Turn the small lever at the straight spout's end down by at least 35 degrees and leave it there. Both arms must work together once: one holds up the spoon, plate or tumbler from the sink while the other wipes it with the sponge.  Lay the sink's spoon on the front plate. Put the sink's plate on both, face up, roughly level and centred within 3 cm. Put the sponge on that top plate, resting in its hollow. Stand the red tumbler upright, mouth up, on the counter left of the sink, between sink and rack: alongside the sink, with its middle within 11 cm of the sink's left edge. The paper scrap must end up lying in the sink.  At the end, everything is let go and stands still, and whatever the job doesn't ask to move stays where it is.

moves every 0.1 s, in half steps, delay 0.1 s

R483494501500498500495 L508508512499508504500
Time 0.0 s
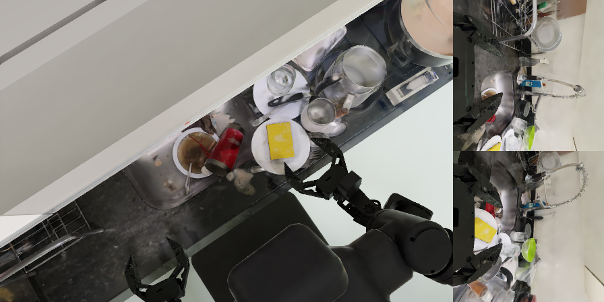C582 R544753292437531571575500566095e647690207 L449751232460528587591498542095e512696108

R467490501503498500495 L516516525496516510500
R428472503506494502480 L532534552494536519486e394546487
R397464502506492502482 L544548574492552527486e361566494
R374446506510490504468 L551554585489560533478
R366442507512488505476 L551554590491560535484
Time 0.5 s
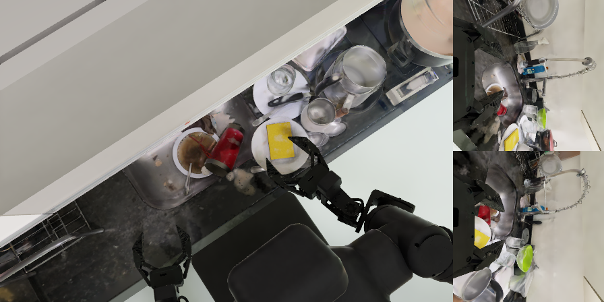C582 R529750292435531569572497569075e643701211 L457760243482529594598515514084e494706108

R364438508510488506467 L550554592491560535479
R364438508510490506477 L550554592492560533485
R363434510512490508467 L551552593492562533480
R363434510512490508477 L548554593491562535486
R372442512510490506466 L544554592492560536476
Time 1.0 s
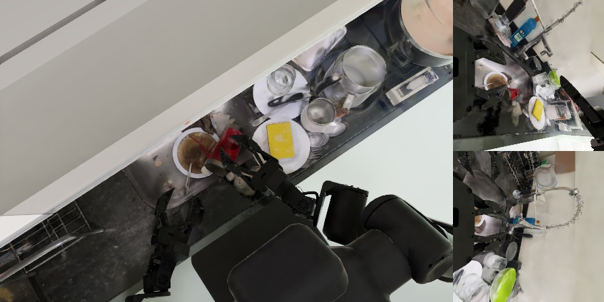C582 R496740293428526565565492575030e623730223 L472776265525540588581541458055e465724125

R380448512509490505476 L544556589492560536481
R398470525506494505487 L542568577492560533487
R410490538506496505500 L537578567492560533495
R439514539e451512555 L527586545492554530500
R458520532e473504551 L519580533495546527500
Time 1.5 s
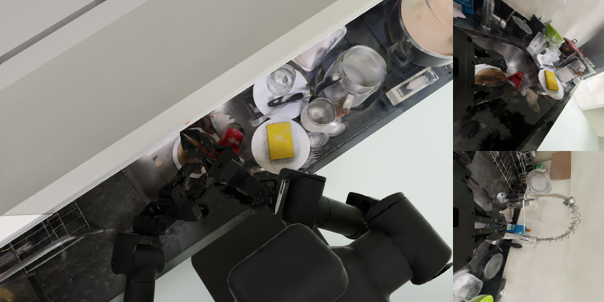C582 R471735298424521562561490579000e598743235 L484795281553559561532553421035e449735157

R481528521 L510560519496530520500
R496534507 L507536514496518510500
R503540500 L503516505499508504500
R504544498e521494513 L500504503
R509540502e521494519
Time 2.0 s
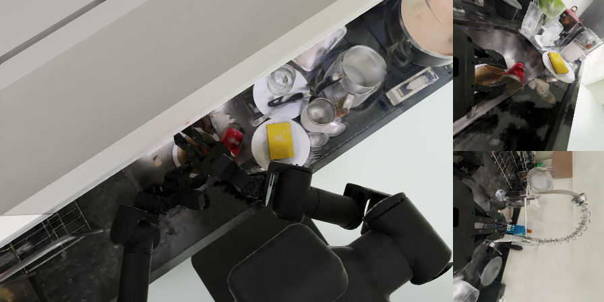C582 R467741301423519561561491579000e597743240 L486807285556567548509553416035e446736173

R512538505
R509518505
R506510505
R504506504
R504504504
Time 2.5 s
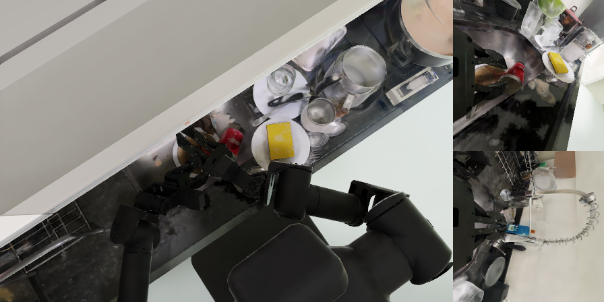C582 R468746301423520561560490579000e600742242 L486806285556567548509553416035e446736173

R504504504
R503504503
R503504503
R503502503
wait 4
R510496485 L508514509497504500500
R521492470 L515526516496506502500
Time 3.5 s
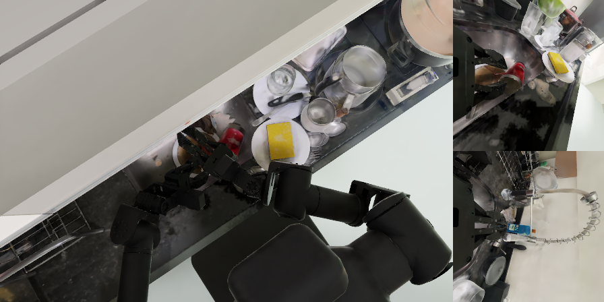C582 R469746301424520562561489579000e602742241 L487807285556567548509553416035e447736174

R546494445495504503500 L522530520496504502500
R569498428488506505500 L522530520
R600518439474516512529 L521524516
R622532464463528518529 L516520515
R636550476454534518540 L508510509500502500466
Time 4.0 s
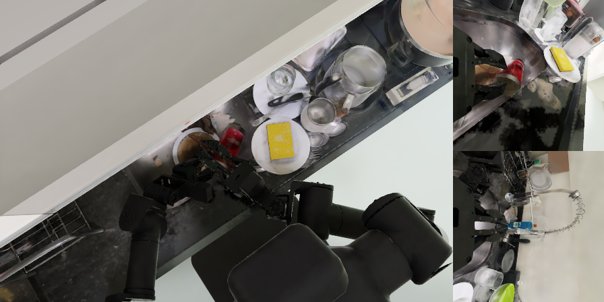C582 R487745292430521568570503572013e616735229 L492814289556569545506551414035e450737181

R637550477454534518532 L502502504500502500466
R639554481454534513540 L495498506500500500476
R636558484452534509540 L494506500497502500483
R626568496450532493535 L490490502497502500483
R618580505448528478521 L489476501497500503484
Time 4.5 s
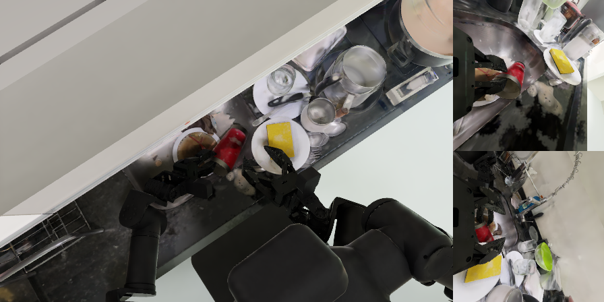C582 R521759289449544574586535538073e632718210 L492813292558568545506552415017e450737184

R589570523454518465509 L485454505502502504490
R566570534458508454500 L485442502502506504488
R540546549468504461500 L483444498511514512493
R527538554475504468500 L484446500521524519500
R511526539483502480500e457552579 L490444499524530521500
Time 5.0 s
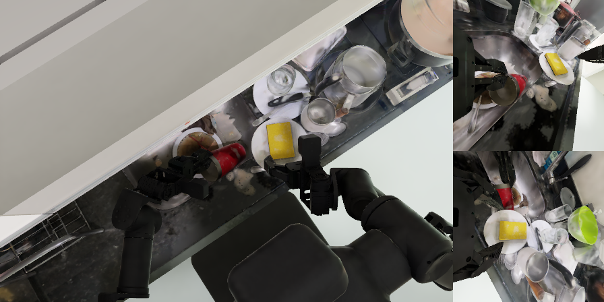C582 R543780292483585550598511515089e628726219 L489802292556570544495556417003e446735182

R499514528491500489500 L489446498524532524500
R498506511496500496500 L491446498527532524498
R492500503 L490446496527532524498
R491500498 L491448495525532523498
R493500496 L491450498524530521498
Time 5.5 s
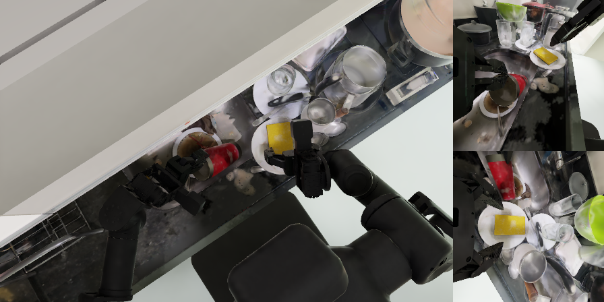C582 R545783296491589545599503514088e622732229 L486790290553573544460567438003e438729182

R493500496 L492462501518520516498
R493500496 L496474502512512511498
R494500498 L500486500504506504498
L500490503
L500494503
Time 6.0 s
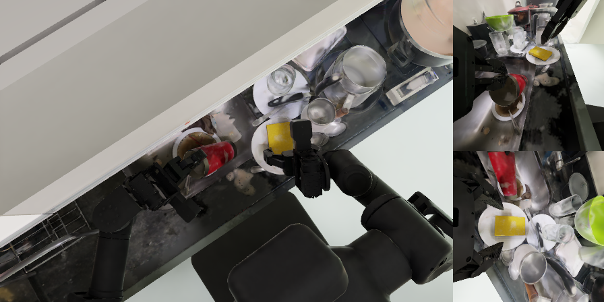C582 R544783296490589544599504514088e622732229 L485784289551573545445568452003e434726182

hold
hold
hold
R498516509 L494484495498502506498
R497530519 L487472488495504512498
R499542526 L467438477492508527498
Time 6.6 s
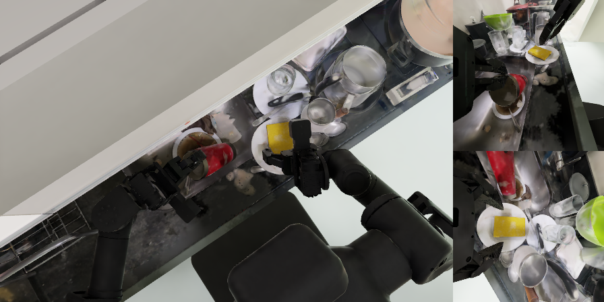C582 R544785297490589544599505514088e621733229 L484782288550576542442565451003e433725183

R496546529 L452414463486510541498
R497540521 L439398460484512545498
R497532519 L431402455483514546498
R498526514 L409426452486512543498
R499522513 L396444451488510538498
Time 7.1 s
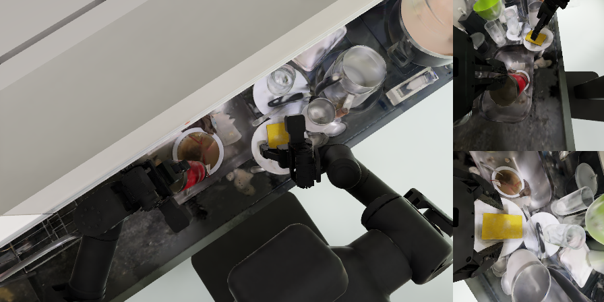C582 R543795303490589544599504514088e619734232 L470762276522594524419532450003e425715185

R499512507501500499467 L382470446488508532498
R500502503501500499467 L381482448490508529498e457426467
R500496500501500499473 L381490448489504528498e460426464
R503496500501500499488 L384490451490504526498
R501496499500500500491 L400496468493504520498
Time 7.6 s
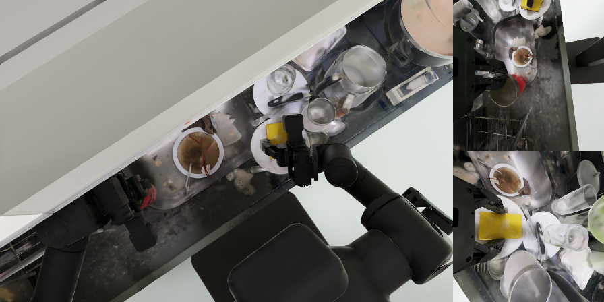C582 R542797304490589544599504514065e619735233 L441756262497599514411504455003e416700181

R501496499500500500491 L413504484493502517498
R501480499500500500491 L432510504494502513498e492470515
R500464497 L450514517496500507498e493472523
R496444499e490506499 L467514513
R493430499e488508508 L482518508499500504498
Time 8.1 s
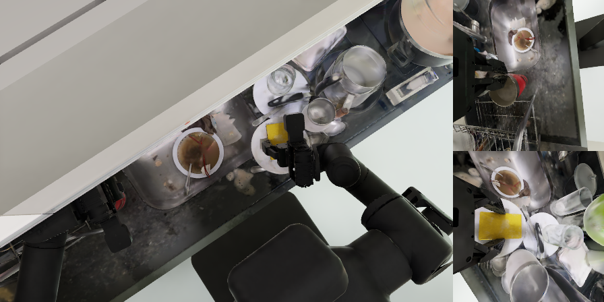C582 R542792302491590544599504514065e618735233 L424758261487599509410492457003e414694181

R490440502 L495522503
R493458505 L499522499
R499480504 L497514497500500500522e497490497
R499490504 L499504499500500500522e496486499
R501496501 L494498498499498501517
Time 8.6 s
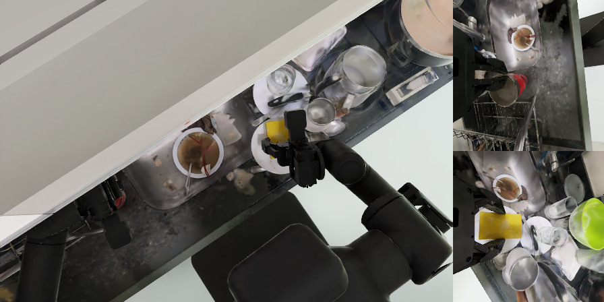C582 R541782302490589544599504513065e616736234 L423762262486599509410491458012e414694183

L497502497499498501507
L497502497
L497502497
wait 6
L500484500501502496500
L501466499502502494500
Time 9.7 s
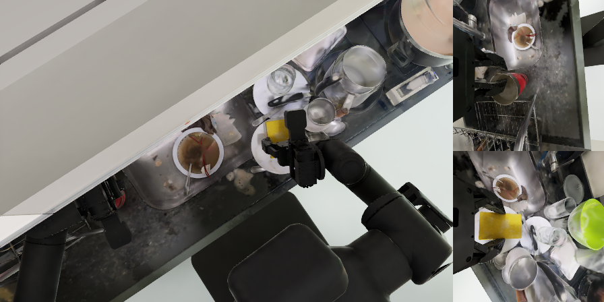C582 R541781302490589544599504514065e616736235 L423762262486599508410491457023e414692182

L501452501505498494500
L509446502507496493500
L537466501506482487500
L564488500505468483500e495492472
L576514495502454480500e500504470
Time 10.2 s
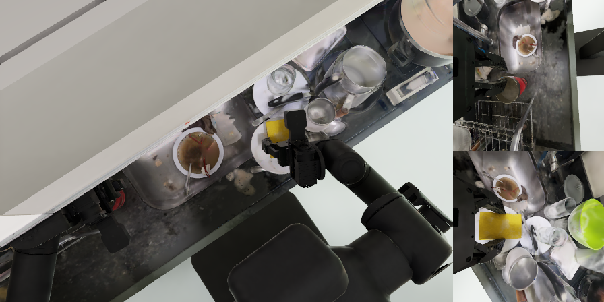C582 R541781302490589544599504514065e616736235 L428753261494599511414501448023e413690179

L573528495500442482500
L562542496499438483500
L549546498496438486500
L542548497493436486500
L547550499493438486500
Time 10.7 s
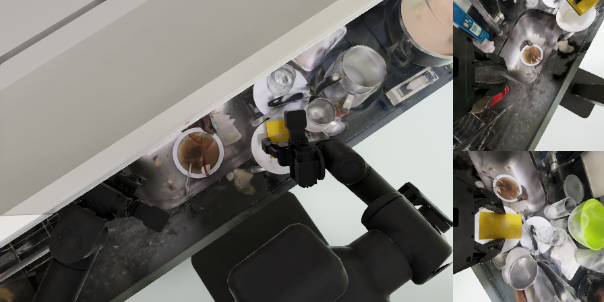C582 R541781302490589544599504514065e616736235 L442761262502599510457510410023e414695174

L547552499493438486500
L547550499495436485500
L547550499495436485500
L547550501495438488500
L547550501495438488505
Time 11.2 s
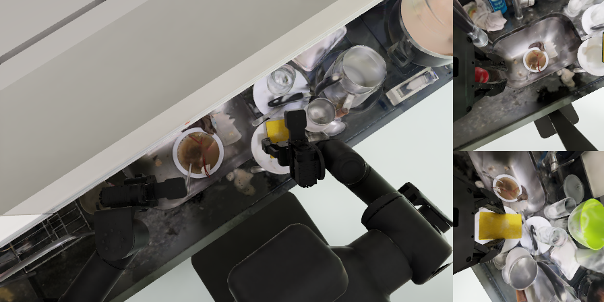C582 R541781302490589544599504514065e616736235 L451773262508599509518507402023e419707178

L550550501495438485505
L546554503495436485505
L541558505496436486500
L535574512496436486500
L531592517496434486500
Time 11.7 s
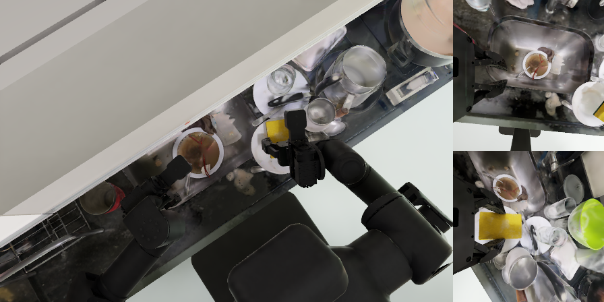C582 R541781302490589544599504514065e616736235 L461787263514598512570499429029e433723186

L521614521496436486500
L526640513496436480500e662592491
L515624510496446483500
L512604508496454486500
L506568508498470490500
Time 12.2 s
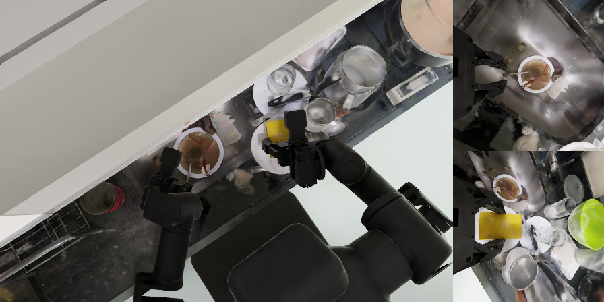C582 R541781302490589544599504514065e616736235 L464815270516597519596490473029e464742186

L507544504498482493500
L499520504499490499500
L504506501
hold
hold
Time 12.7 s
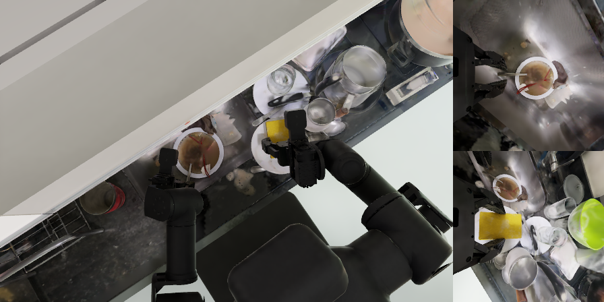C582 R541781302490589544599504514065e616736235 L465822270517597520598486484029e474744189

hold
L500512506
L503526508
L507540507
L509546508
L509542505
Re512494511 L507532504e491498508
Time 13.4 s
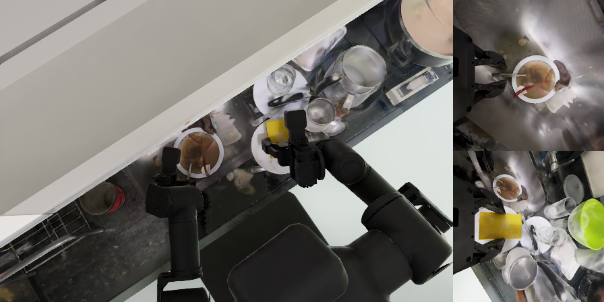C582 R541781302490589544599504514065e617736235 L466831273516597520598487484029e477744191

Re513492512 L504526504e483496504
L496520504
L500510506500502500471
L502502504501502499471
L500498503501500499480
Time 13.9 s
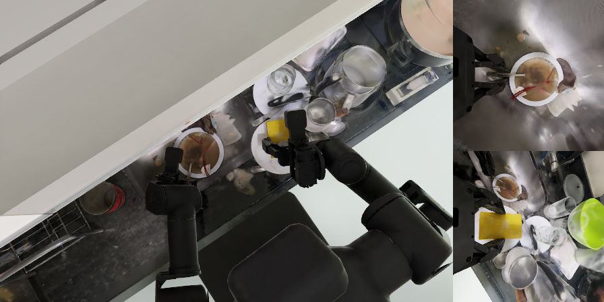C582 R541781302491589544599504514065e618735236 L467836274517597520598486484016e476744192

L500500500500500500489
L500500500500500500489
L500500500500500500489
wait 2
L500482500
L500464500
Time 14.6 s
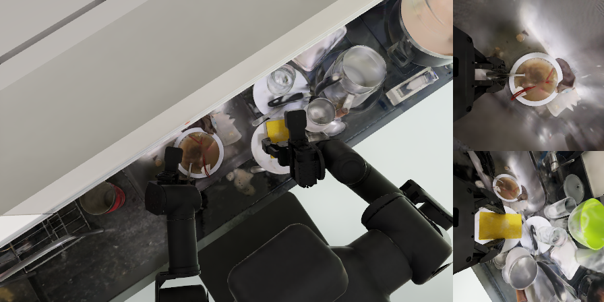C582 R541781302490589544599504514065e618735236 L467835274517597520598486485012e475744192

L500446503503504503490
L500436503506506502490e462498483
R493496496506492500490e515492510 L507418504512516505490e448496468
R485492492511484496490e519488512 L504402504518526510490
R479486481519472493490 L522384506523538513490
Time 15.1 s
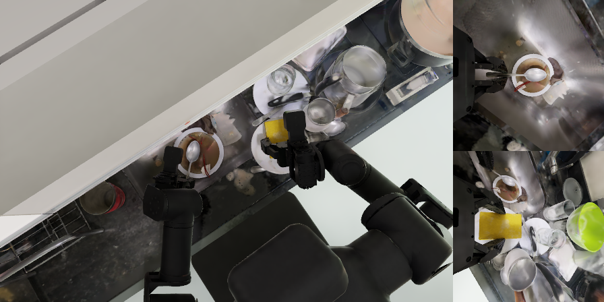C582 R540781302489588547598503517065e620734237 L468819273517596524597489477012e467743187

R467478477524462494490 L526370504528544514490
R466478470525460493490 L545382516532552515490
R467478474528460493490 L560400526535554518490
R466480470525460493490 L571436528532550515490e488496474
R470480471522462493490e519484517 L570462530528544514490e502502480
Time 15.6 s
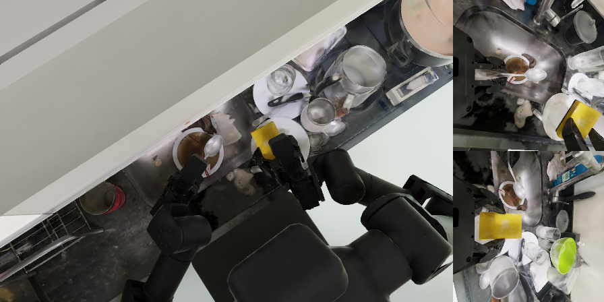C582 R531775297475576560588491548065e625730240 L478791278518589542578513439012e453739178

R478486480515472495490e511490512 L555486514515530508490
R488490487511484496490 L530490511510518504490
R494496495507492498490 L509494508506508502490
hold
hold
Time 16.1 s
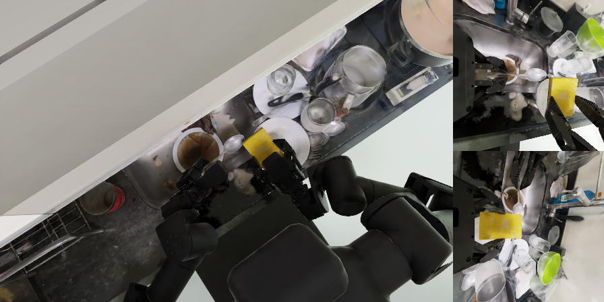C582 R527772293466570563577482561065e628728243 L488787282523585548564525427012e453739175

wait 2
R485506502
R469514505
R448522507497500500490
R435526510
R447522512
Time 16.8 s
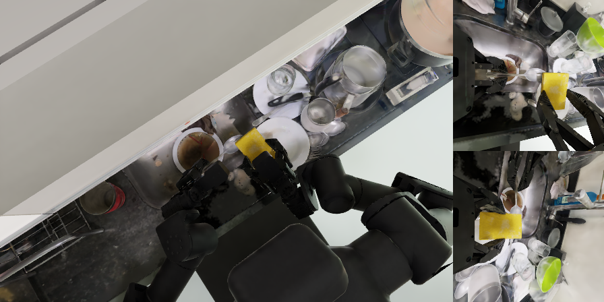C582 R520776294467571562577482561065e621732244 L488787282523585548564525427012e453739175

R467520513
R483520517
R488520516
R488508516e482510500
R484496518e473512500
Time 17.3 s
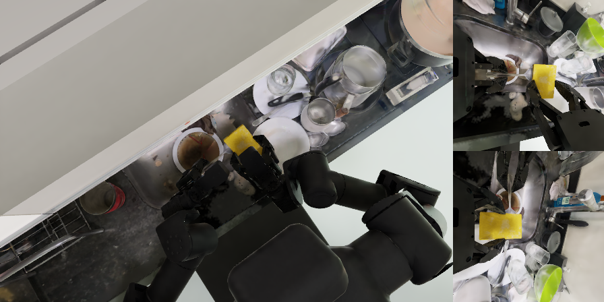C582 R513780298466571562577482561065e613737246 L488787282523585548564525427012e453739175

R475486528
R468482539
R472482534
R480486525
R497500503
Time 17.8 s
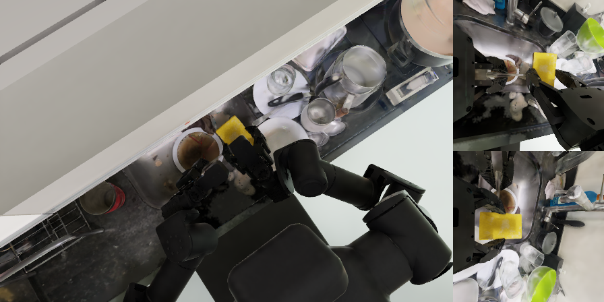C582 R507777304466571562577483561065e606739248 L488787282522585548564525427012e453739175

R512508489
R525518472
R534526461
R530524466
R523518475
